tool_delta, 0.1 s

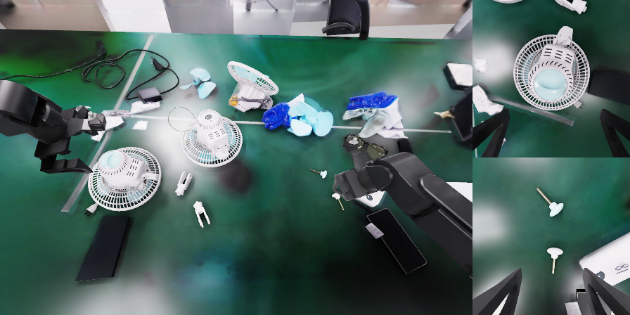R 297 541 227, -9 97 22, 94 1 33, 68. L -355 418 267, 13 99 11, 15 9 -99, 99. Base. Camera 633, -1 86 51, 100 1 0

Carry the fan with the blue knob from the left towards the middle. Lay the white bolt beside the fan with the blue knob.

R497504505499498503495 L500489509496495510500 B500500500
